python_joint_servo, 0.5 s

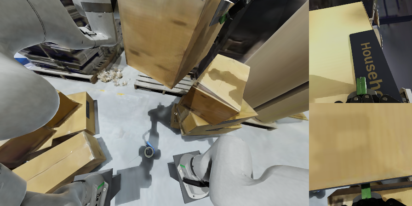R joints 49 -32 -45 -97 -6 102 -41, 516 -380 1087, 45 28 -85, 67 -73 12, 0. L joints -16 25 -3 -71 -93 122 9, 712 -130 1076, 21 -98 0, 0 0 100, 0. Camera 78 -4 1163, 54 -17 -82, -17 -98 9
right.servo_j([0.851, -0.551, -0.792, -1.686, -0.113, 1.787, -0.720])
right.gripper.move(0.000)
left.servo_j([-0.286, 0.443, -0.060, -1.238, -1.614, 2.129, 0.150])
left.gripper.move(0.000)

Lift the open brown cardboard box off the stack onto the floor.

right.servo_j([0.811, -0.597, -0.716, -1.921, -0.132, 1.970, -0.648])
left.servo_j([-0.240, 0.405, -0.048, -1.375, -1.589, 2.053, 0.181])
